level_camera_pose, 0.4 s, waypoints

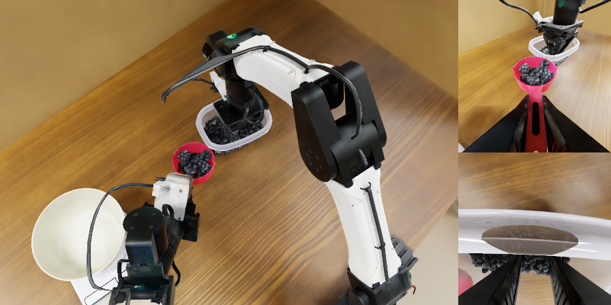R 26 712 401, 4 100 -5, 88 -1 47, 28. L -91 665 229, 18 47 87, 98 0 -21, 19. Camera 745, 0 90 43, 100 0 0
R507678350504600495588499547028 L477666307518547587598500479019

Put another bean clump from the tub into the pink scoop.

R506679349503600493589500545028 L477666307518547587598500479000
